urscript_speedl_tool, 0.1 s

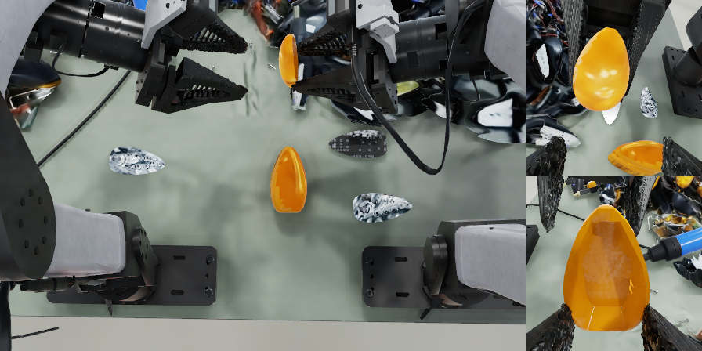R 21 556 242, -94 34 1, 4 8 100, 41. L -51 535 234, 90 43 -10, 1 -25 -97, 57. Camera 704, -4 97 22, 100 4 0

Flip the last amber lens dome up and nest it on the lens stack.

speedl(in_tool([0.000, 0.000, 0.000, 0.01, 0.00, 0.03]), a=5) # right
rq_move(151) # right
speedl(in_tool([0.026, 0.001, 0.019, 0.04, 0.03, 0.12]), a=5) # left
rq_move(98) # left
